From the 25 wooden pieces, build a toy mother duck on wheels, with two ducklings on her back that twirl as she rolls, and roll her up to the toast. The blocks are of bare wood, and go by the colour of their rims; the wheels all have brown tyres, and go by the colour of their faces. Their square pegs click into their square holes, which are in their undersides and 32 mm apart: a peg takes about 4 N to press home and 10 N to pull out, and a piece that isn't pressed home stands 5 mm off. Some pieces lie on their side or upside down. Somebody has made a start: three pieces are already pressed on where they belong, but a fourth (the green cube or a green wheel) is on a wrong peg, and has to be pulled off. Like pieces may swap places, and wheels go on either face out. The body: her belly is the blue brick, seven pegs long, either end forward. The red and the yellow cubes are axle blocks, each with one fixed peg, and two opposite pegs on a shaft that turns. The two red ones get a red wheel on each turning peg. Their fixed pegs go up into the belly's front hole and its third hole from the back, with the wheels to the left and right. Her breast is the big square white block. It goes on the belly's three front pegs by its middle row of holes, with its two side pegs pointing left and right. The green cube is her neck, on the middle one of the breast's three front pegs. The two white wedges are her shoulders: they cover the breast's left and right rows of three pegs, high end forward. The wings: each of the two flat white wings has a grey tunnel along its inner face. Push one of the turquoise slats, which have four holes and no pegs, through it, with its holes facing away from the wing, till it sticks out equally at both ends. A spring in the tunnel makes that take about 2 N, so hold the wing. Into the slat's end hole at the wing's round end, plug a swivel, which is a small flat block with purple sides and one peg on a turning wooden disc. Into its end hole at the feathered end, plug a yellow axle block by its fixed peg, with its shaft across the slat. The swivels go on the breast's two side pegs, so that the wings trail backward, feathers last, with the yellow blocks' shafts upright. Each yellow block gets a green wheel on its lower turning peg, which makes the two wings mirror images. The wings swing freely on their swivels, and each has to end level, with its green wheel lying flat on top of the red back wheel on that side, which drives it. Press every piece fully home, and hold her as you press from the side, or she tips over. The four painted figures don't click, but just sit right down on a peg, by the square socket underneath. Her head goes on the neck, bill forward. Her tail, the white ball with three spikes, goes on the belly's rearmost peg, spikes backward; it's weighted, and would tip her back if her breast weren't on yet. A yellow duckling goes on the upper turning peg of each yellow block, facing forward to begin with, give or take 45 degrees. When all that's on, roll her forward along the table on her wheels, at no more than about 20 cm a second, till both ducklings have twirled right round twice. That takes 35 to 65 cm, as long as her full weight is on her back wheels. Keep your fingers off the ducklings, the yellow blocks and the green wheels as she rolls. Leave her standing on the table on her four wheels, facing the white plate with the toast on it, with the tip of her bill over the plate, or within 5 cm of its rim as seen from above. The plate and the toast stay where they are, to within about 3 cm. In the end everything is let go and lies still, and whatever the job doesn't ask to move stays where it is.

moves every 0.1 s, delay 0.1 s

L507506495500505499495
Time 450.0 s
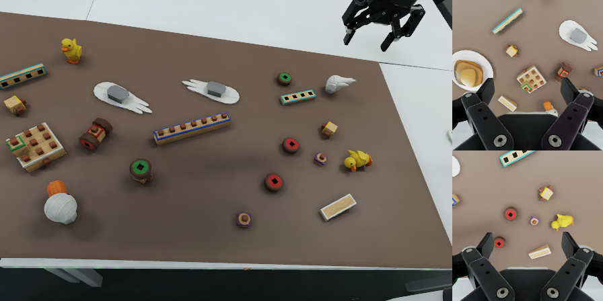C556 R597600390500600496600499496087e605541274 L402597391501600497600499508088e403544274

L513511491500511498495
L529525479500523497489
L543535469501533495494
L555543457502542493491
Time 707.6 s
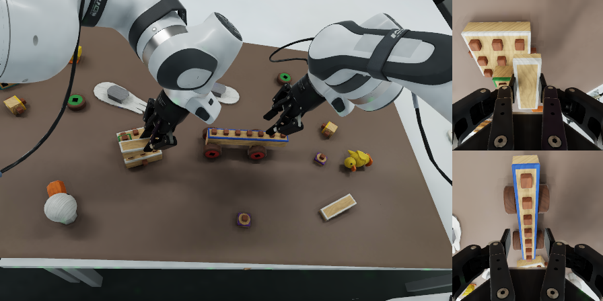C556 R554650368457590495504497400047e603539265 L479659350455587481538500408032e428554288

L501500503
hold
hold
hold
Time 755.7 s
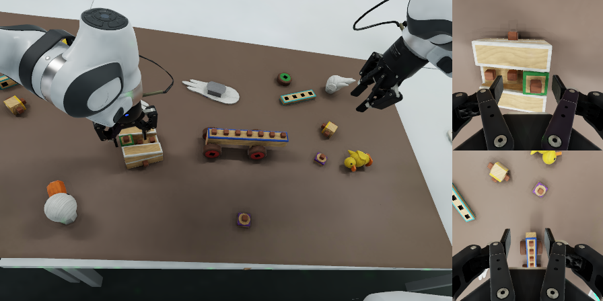C556 R603624372482598499503499400047e607538254 L469667356501600500408500461068e414543268

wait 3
L500505499500501501500
L500508499
L501510499500502501500
L502510500
L504511501501502499500
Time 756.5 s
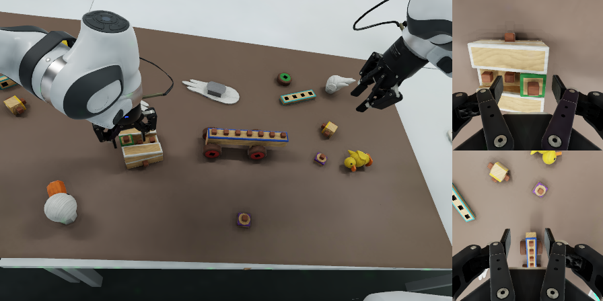C556 R603624372482598499503499400047e607538254 L468668355499600500407499462068e414543268

L505513502
L505512503
L505512504
L506511505
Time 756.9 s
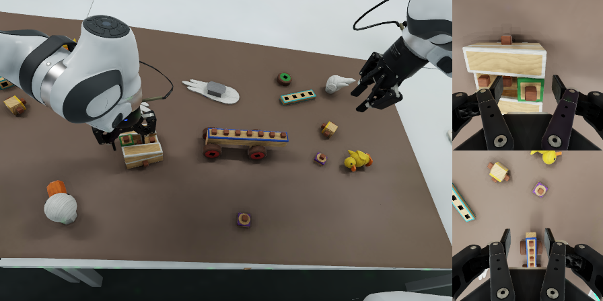C556 R603624372482598499503499400047e607538254 L467669354499600500407499463068e414543268

L506510505
L506509506
L507509506
L507509506
L507509506
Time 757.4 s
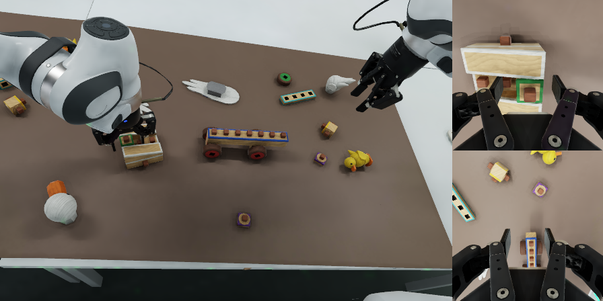C556 R603624372482598499503499400047e607538254 L468670355499600500407499463068e414543268

L506509504
L504507503499501499460
L503503502499501500460
L501499503500500500460
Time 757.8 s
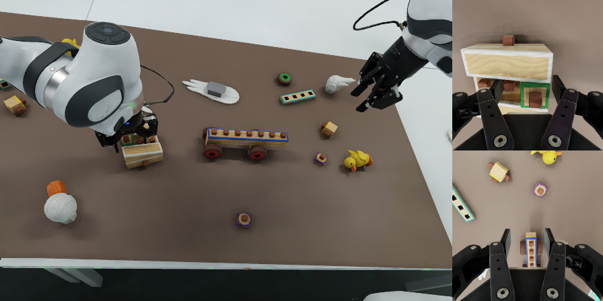C556 R603624372482598499503499400047e607538254 L469672356500600501407501464055e414543270

L498500501499500501460
L498501500499500500460
L498501500499500500460
hold
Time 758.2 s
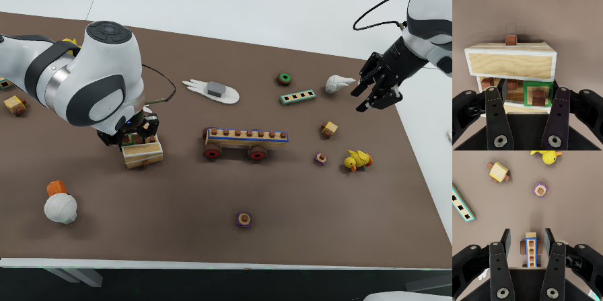C556 R603624372482598499503499400047e607538254 L469672356500600501407500464055e414544270

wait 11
L499497500
L499493500
L502481500500500500490
L505468500500501501490
L513451501501502500490
L519436501501504500490
L525425500502505500490
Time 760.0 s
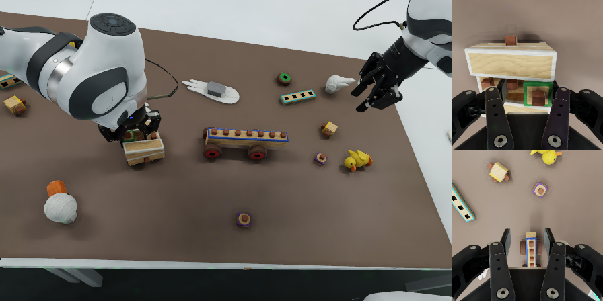C556 R603624372482598499503499400047e607538254 L472665357499600501406499465055e415543269

L528419498501506499490
L533422496501507498490
L537427496500508498490
L543444496499509497490
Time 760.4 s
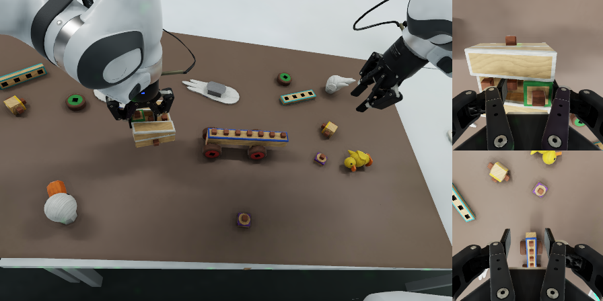C556 R603624372482598499503499400047e607538254 L479646360497600503405498469055e415542266

L548459497498510498490
L544474498498510498490
L546485501498511498490
L547491505499511499490
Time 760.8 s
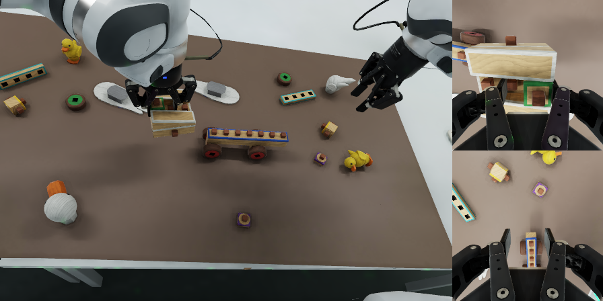C556 R603624372482598499503499400047e607538254 L491637360499600504403500477055e417544268

L547491506499511500490
L550493506499510500490
L552494506499509500490
L550494506500508500490
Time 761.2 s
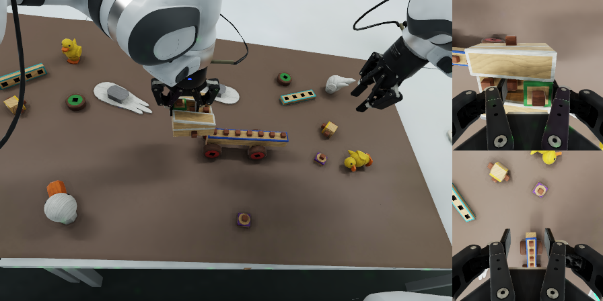C556 R603624372482598499503499400047e607538254 L504639362499600503401500487055e421547278

L549499505500507500490
L546501505499505500490
L541501504499504500490
L529495502499503499490
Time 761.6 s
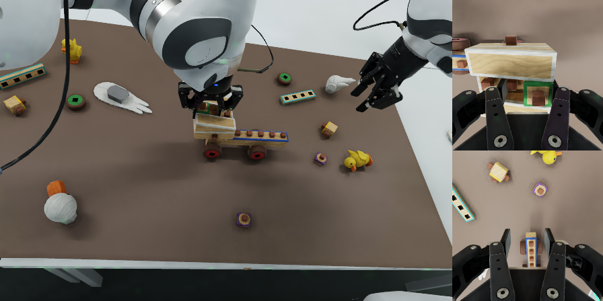C556 R603624372482598499503499400047e607538254 L517644364499600503400499493055e426553287

L524493502
L520490502500502499490
L515487500
L512489498
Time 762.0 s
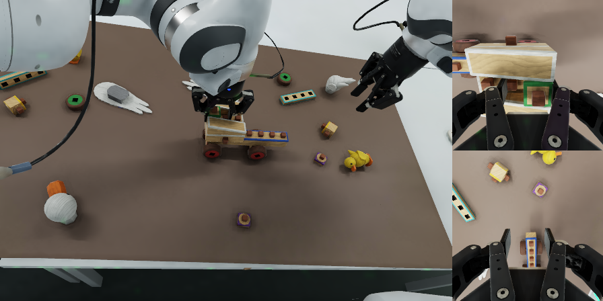C556 R603624372482598499503499400047e607538254 L522647365500600502400500494055e429557292

L508491497
L505492497
L504493498
L504493498
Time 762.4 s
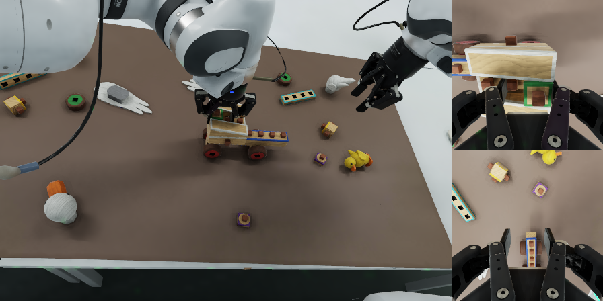C556 R603624372482598499503499400047e607538254 L523650365499600501400499494055e430558293

L505493498
L505493498
L505494498
L505494498
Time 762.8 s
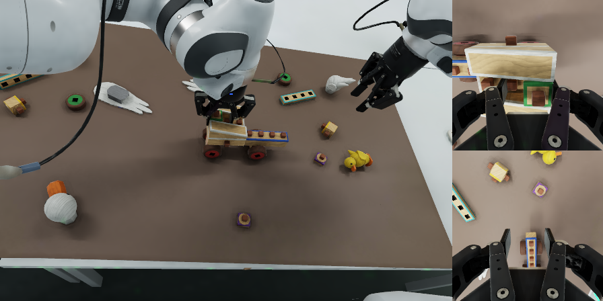C556 R603624372482598499503499400047e607538254 L523651365499600502400499494055e430559293

L505494498
L505494498
L505494498
L504494498
L503494498
L501494498
L499494498
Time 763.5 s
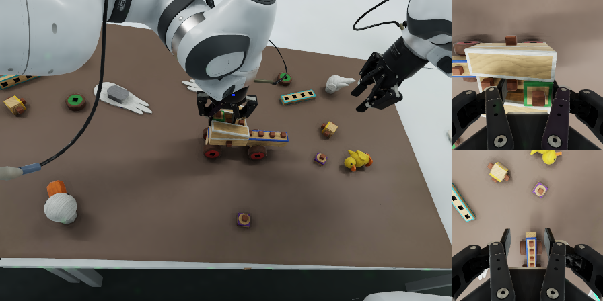C556 R603624372482598499503499400047e607538254 L525650365500600502400500495055e431559293

L498494499
L498495499
L497495500
L497496500
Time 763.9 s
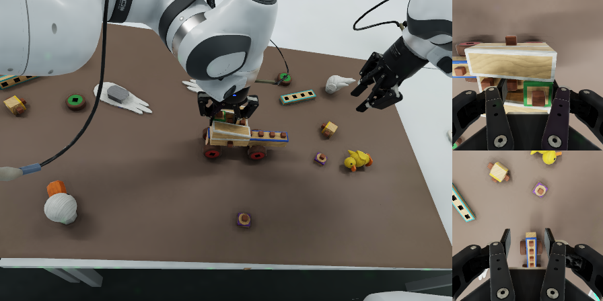C556 R603624372482598499503499400047e607538254 L525650365500600503400500495055e430559293

L497497500
L497499499
L497500499
L497501499
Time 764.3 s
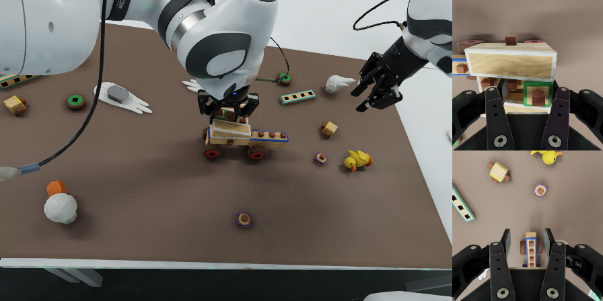C556 R603624372482598499503499400047e607538254 L525649365500600503400500495055e430558293

L498501499
hold
hold
hold
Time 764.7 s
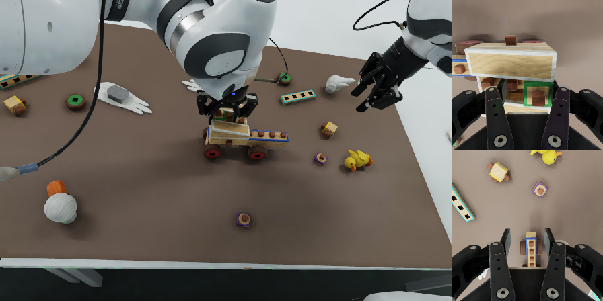C556 R603624372482598499503499400047e607538254 L524649365500600503400500495055e430558293

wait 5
L500501498
L500503497
L500503497
L500502498
hold
hold
L502500500
L502501501
L502501501
L502501501
L502501501
L502501501
L502501501
L502501501
hold
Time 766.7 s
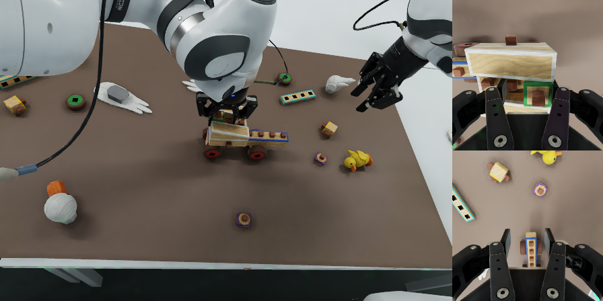C556 R603624372482598499503499400047e607538254 L524650364500600503400500495055e430558293

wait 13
L500502500500499500490
L500504500
L500506500
L499508500
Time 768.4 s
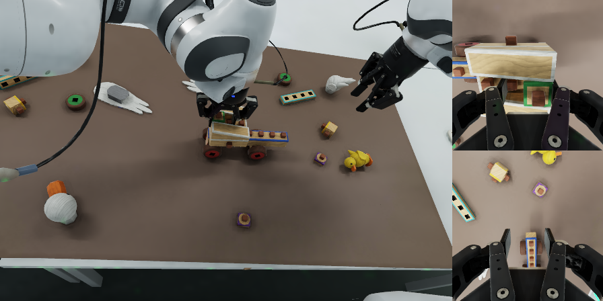C556 R603624372482598499503499400047e607538254 L525651364500600503400500494055e430558293

L499506500
L499506500
L499506500
L499506500
L499506500
L499506500
L498506499
L498506499
L498505499
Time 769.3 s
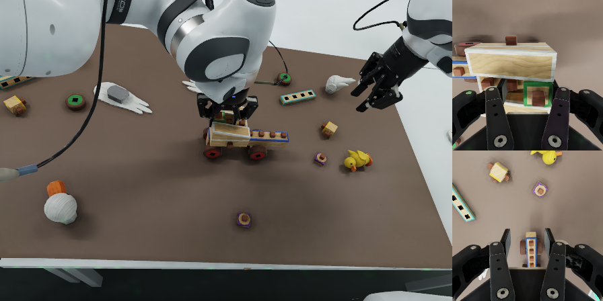C556 R603624372482598499503499400047e607538254 L525651365501600503400501494055e430558293

L498503499
L499498500500502501490
L499498499500504501490
L500498498500503501490
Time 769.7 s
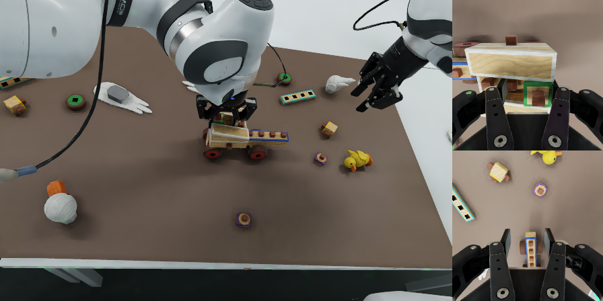C556 R603624372482598499503499400047e607538254 L525652364501600503400501494055e430558293

L501498497
L502498498500500501490
L502498499500497501490
L501498500499497501490
L501498502499497501490
L499498502499500501490
L497498503499502501490
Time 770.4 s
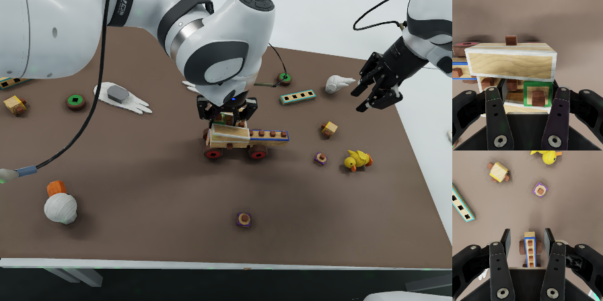C556 R603624372482598499503499400047e607538254 L525652364501600503400501492055e430558293

L496498502499504501490
L495498501499506501490
L496498500499505501490
L496498498499503501490
L498498497499501501490
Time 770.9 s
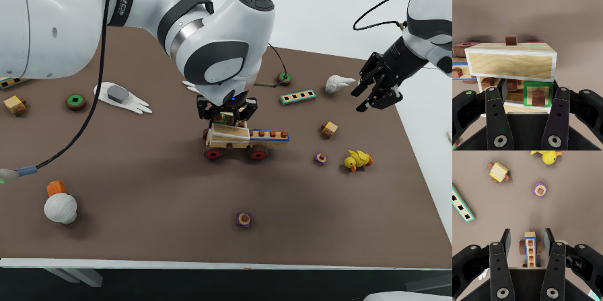C556 R603624372482598499503499400047e607538254 L525652364501600503400501494055e430558293

L499498497499498501490
L500498498
L500498499
L499498500499501501490
L498498500
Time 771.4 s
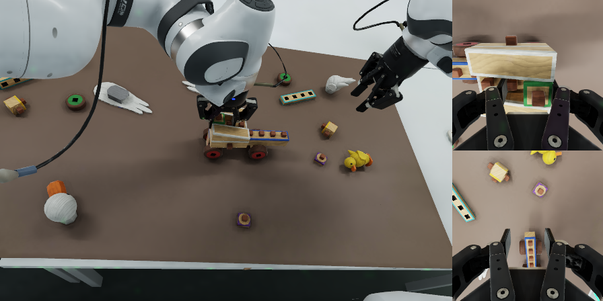C556 R603624372482598499503499400047e607538254 L525652364500600503400501493055e430558293

L498498500
L498498500
L498498500
L498498500
L498498500
L498498500
L499498500
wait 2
L502498500
